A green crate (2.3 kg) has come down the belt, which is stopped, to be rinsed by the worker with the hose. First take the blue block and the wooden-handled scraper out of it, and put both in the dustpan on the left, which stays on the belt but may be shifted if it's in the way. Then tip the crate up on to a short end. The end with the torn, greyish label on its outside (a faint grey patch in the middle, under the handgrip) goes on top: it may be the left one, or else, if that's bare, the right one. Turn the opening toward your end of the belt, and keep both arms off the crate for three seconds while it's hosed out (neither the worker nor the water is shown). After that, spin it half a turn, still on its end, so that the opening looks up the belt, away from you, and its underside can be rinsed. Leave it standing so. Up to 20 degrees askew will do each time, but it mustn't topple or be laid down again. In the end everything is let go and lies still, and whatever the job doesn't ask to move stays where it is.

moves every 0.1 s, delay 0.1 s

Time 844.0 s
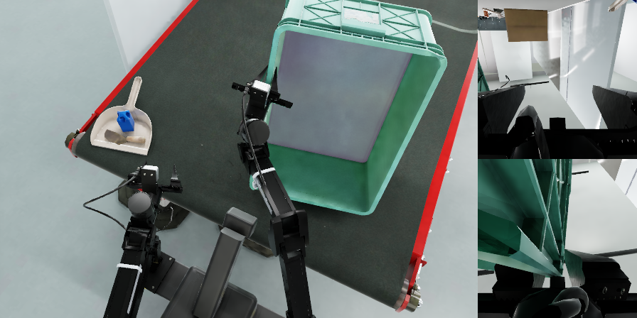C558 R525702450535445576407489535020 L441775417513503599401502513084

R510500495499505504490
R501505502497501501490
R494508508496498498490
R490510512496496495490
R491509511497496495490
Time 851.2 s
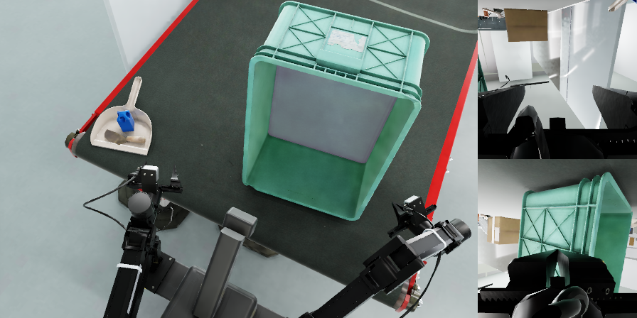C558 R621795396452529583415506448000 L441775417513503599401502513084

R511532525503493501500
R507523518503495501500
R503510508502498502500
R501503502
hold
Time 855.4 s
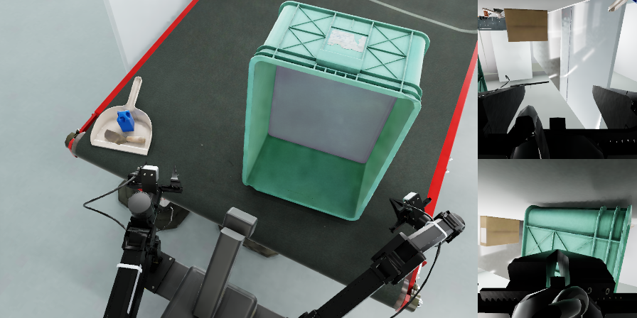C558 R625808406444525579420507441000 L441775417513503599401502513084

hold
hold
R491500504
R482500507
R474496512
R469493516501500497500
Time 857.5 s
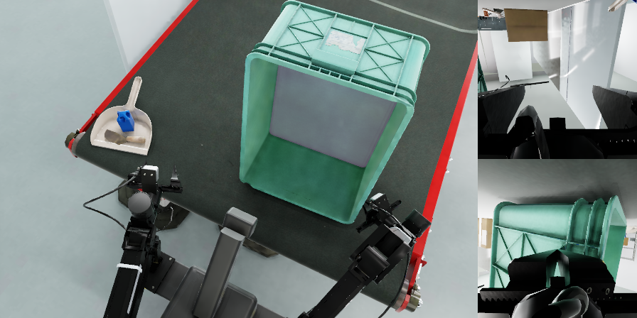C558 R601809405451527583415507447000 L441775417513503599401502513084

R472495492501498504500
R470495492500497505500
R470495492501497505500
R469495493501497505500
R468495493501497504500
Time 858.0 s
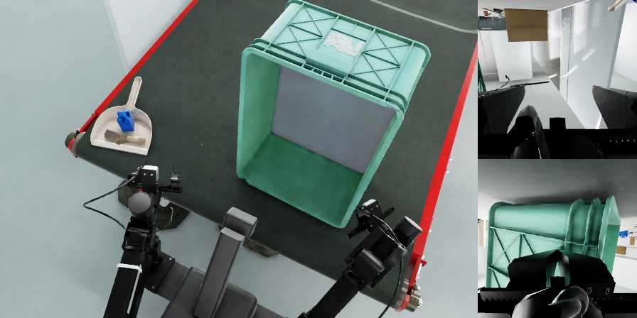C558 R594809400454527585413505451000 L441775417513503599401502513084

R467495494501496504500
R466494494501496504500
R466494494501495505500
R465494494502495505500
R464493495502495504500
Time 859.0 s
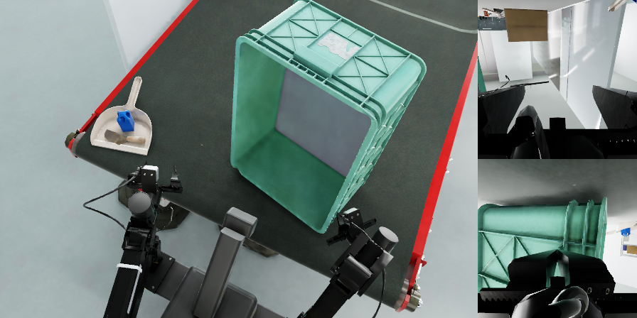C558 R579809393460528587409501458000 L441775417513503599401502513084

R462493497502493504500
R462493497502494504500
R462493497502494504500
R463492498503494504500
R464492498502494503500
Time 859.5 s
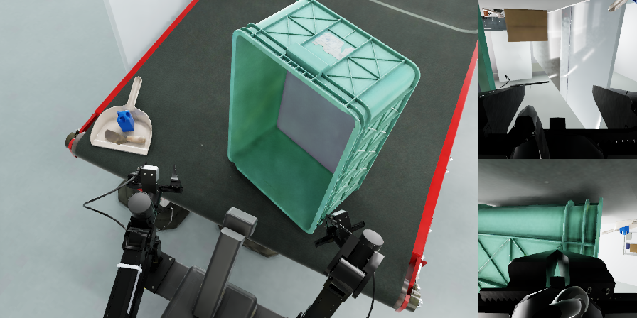C558 R570810391462528588408499460000 L441775417513503599401502513084

R464492498502494503500
R464492499502494503500
R465492499503494503500
R466492499503494503500
R466492500503495503500
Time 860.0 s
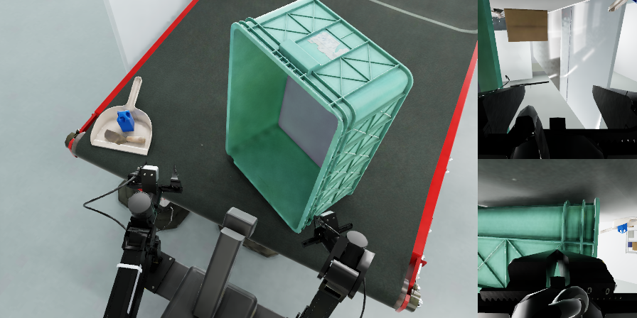C558 R561810390462528588408496462000 L441775417513503599401502513084

R467492500502495503500
R467492501502495503500
R468492501502496504500
R468492502503497503500
R468492502503497503500
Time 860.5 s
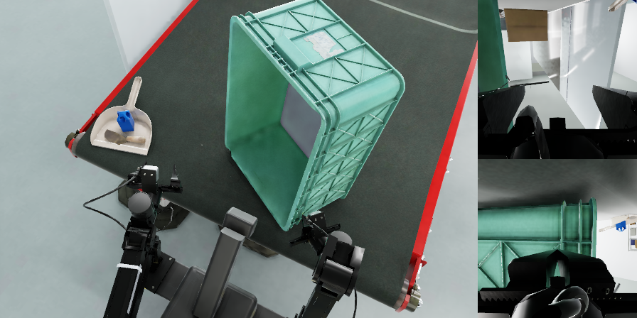C558 R551810390463528589407493464000 L441775417513503599401502513084

R470491503503497503500
R500500500500500500500
R500500500500500500500
R503501499
R496498501
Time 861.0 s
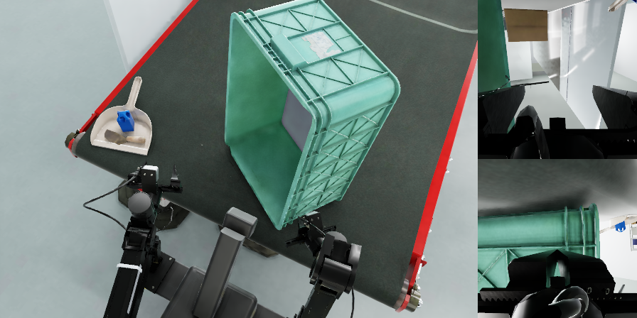C558 R549812390462531587407489464000 L441775417513503599401502513084

R503496502502502498500
R503496502502502498500
R503496502502502499500
R503496502502502499500
R502496501
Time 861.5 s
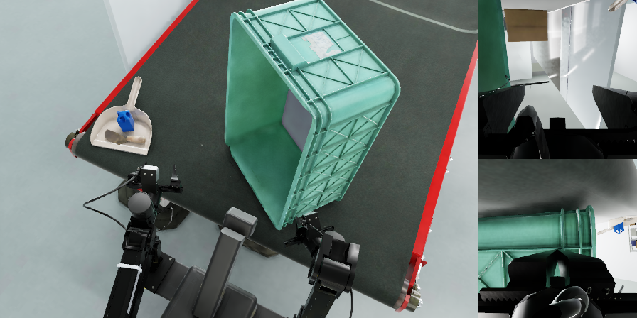C558 R548812390463531587407489464000 L441775417513503599401502513084

R501497501
R501498501
R501498501
hold
hold
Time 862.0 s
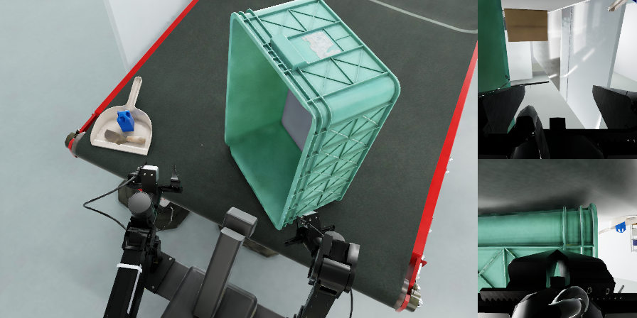C558 R549812390464530588407490465000 L441775417513503599401502513084

hold
R498500503
R496500507
R494500506
R492501505501499500500
R488501505
R485501504502498500500
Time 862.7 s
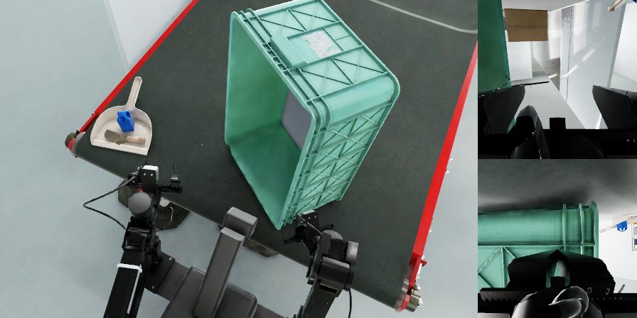C558 R547811391465529589406491466000 L441775417513503599401502513084

R482501503502497501500
R479501503502496502500
R475501502502495502500
R472501501502494502500
R471500501502494503500
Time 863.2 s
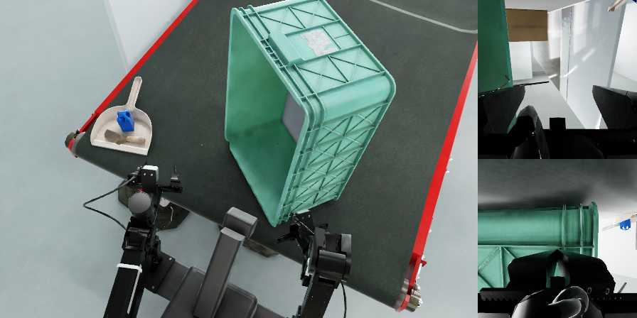C558 R543811393467526591406493468000 L441775417513503599401502513084

R471500501501493503500
R471500502501493503500
R471501502501494503500
R471500502502494503500
R500500500500500500500
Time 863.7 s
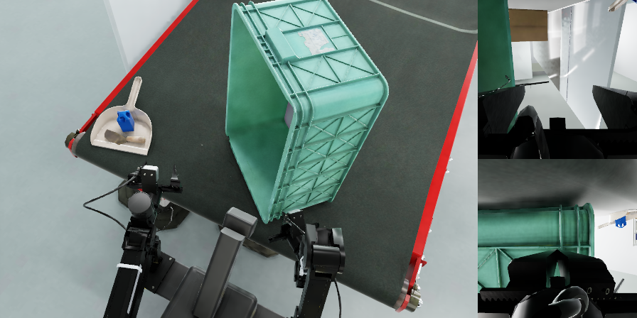C558 R537812394466524591406491467000 L441775417513503599401502513084

R500500500
R501502499
R496504499
R500504499
R500504499
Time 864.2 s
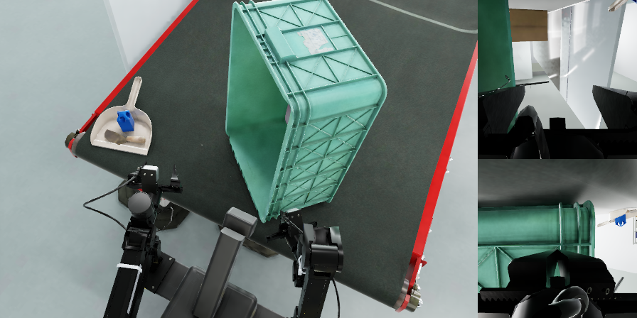C558 R536811395466523591406491467000 L441775417513503599401502513084

R500504499
R500504499
R500503499
R500502499
hold
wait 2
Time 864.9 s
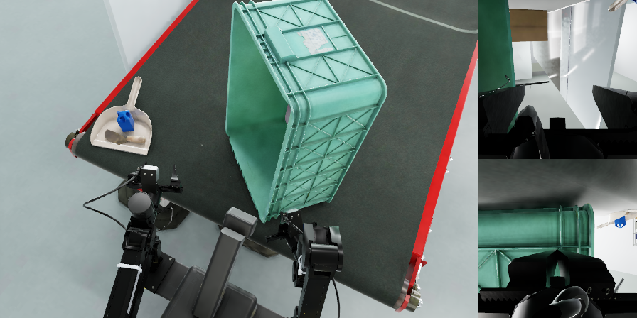C558 R535812394465524591406491467000 L441775417513503599401502513084

hold
R508501495
R516501489
R531499492502498500500
R540497498503496500500
R551497507503493500514
R556498512503490500505
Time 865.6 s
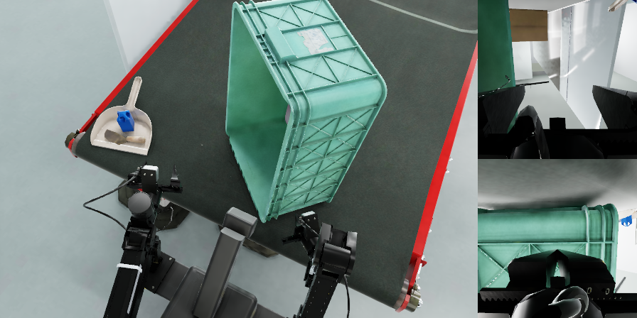C558 R551812393466522591406492467002 L441775417513503599401502513084

R560499516503488501508
R560500518503487501506
R557500522503486502520
R555499526503486502515
R540499536502487502511
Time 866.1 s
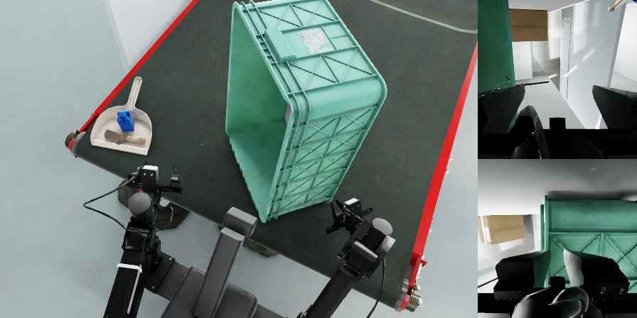C558 R582810405452515586412496452022 L441775417513503599401502513084

R527499545501487502505
R504499546501488501500
R489499542500489501500
R478500523499493501500
R477500506499496502500
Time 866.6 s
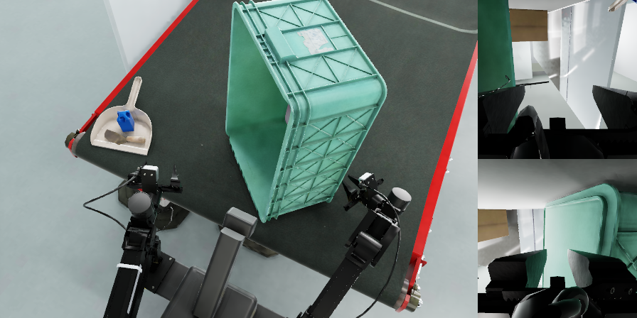C558 R589809426438513577422498438030 L441775417513503599401502513084

R483500498
R488495498
R490495497
R491496496500501499500
R490497495
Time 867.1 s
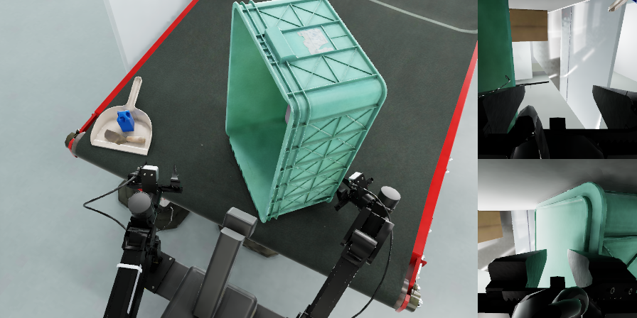C558 R583810425438513577422497437030 L441775417513503599401502513084

R486497493500499501500
R481496491500498501500
R475496490499496502500
R469496488499494503500
R465496488500494503500
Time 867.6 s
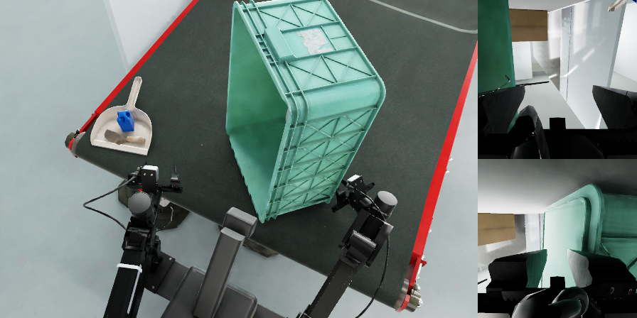C558 R583810423447517583416499446029 L441775417513503599401502513084

R459496487500494503500
R456496488500494502500
R455496489499495502500
R455496490499496502500
R456496491500497502500
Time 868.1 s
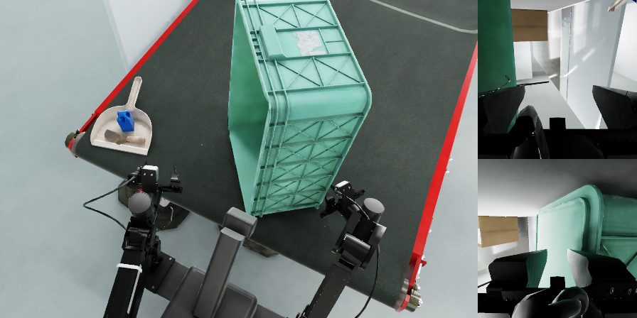C558 R573810417451519585413499451029 L441775417513503599401502513084

R457496492500497501500
R458495493500498501500
R459495494500498501500
R458494495501497502500
R456494494501496502500
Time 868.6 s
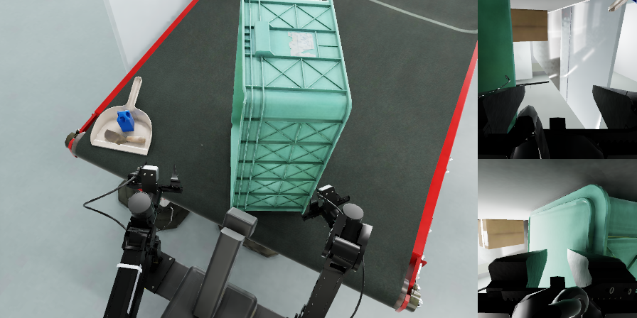C558 R562810414459522589409499459029 L441775417513503599401502513084

R454493495501495502500
R452493496501494503500
R451492497502493503500
R451492497502493503500
R452491498502493503500
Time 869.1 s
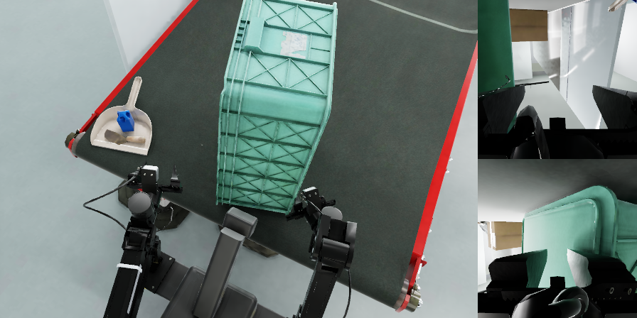C558 R551811412467525591406500466029 L441775417513503599401502513084

R452491499502493503500
R453491500503492503500
R455490501503492503500
R458489503503493503500
R459490503503493503500
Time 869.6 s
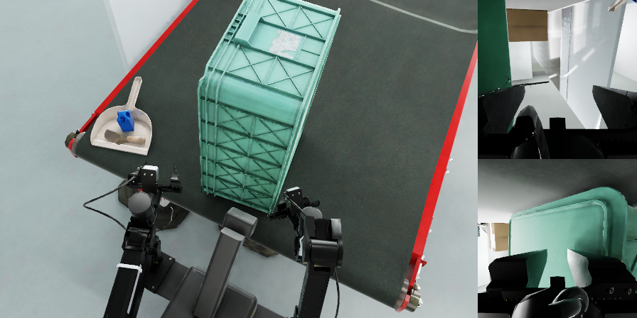C558 R538811412470526592405499469029 L441775417513503599401502513084

R463491504503494503500
R464490504504493503500
R464490505504493503500
R464490505504492503500
R464490505503492503500
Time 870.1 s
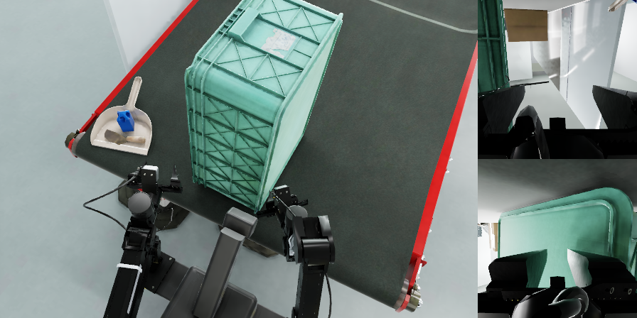C558 R530811414472525593404499471029 L441775417513503599401502513084

R465489505503492504500
R466490506503493504500
R467489506504493504500
R468489507504493503500
R469490507504493503500
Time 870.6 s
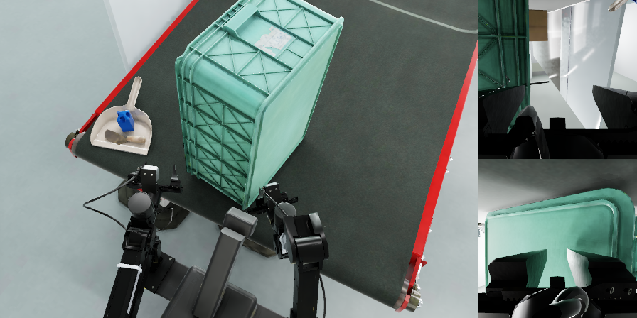C558 R522811416472525593404499471029 L441775417513503599401502513084

R469490508504493503500
R471489508503494504500
R472490508503494504500
R473490509503494504500
R475490509503495503500
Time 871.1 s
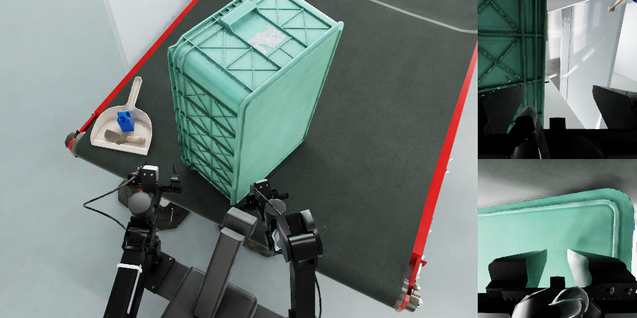C558 R514811420469524592405498468029 L441775417513503599401502513084

R476491510503495503500
R478491510503495503500
R479492510503496503500
R484492507503497503500
R489492504503498503500
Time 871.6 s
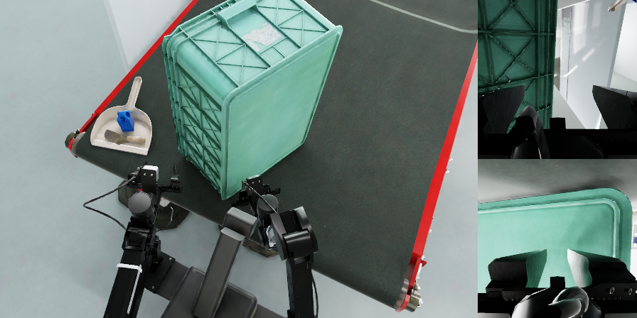C558 R508810423465523591406496465029 L441775417513503599401502513084

R493492502502498502500
R493492502502498502500
R493493502502498502500
R493493502502498502500
R493493502502498502500
R493493502502498502500
R493493502502498502500
R494493502502498502500
R494493502502498502500
R494493502502498502500
R493493502502498502500
R501491490502498501500 L508504498498502501496
R509489477502498501500 L517509495497505501500
R533485471503501501500 L528516490495509502487
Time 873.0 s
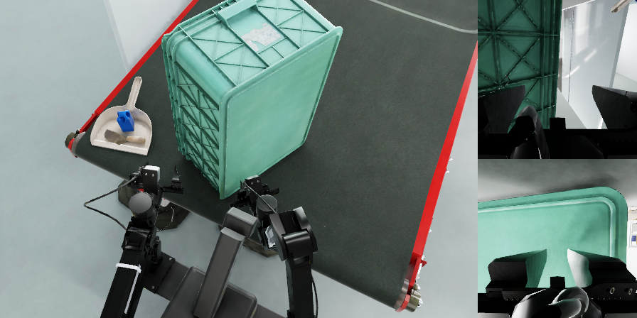C558 R507809421464522591407495464030 L444776417516504599401502516082

R553483472503504500500 L535522488493511503488
R564476474502508499524 L545529484490514505479
R562472474501508498524 L552533482489515505484
R559474474499509497540 L554534481489516505477
R556480474497509497531 L554529482491516503484
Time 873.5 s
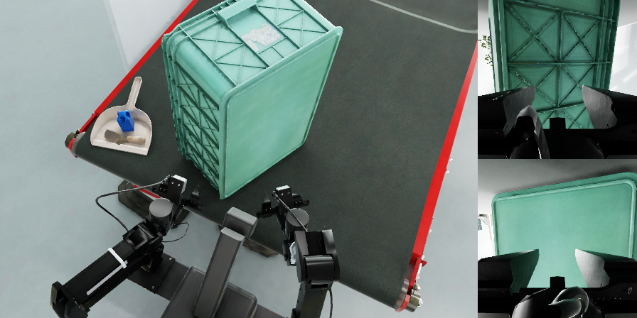C558 R533798408473519594404496473059 L466789409540520589409498541053

R543486479497507498520 L550521485493514501481
R532491483497505498505 L546517487494511500488
R516498490498502499500 L538512493497504498493
R506501496 L533509498499498496500
R500502498 L531508502501493495500
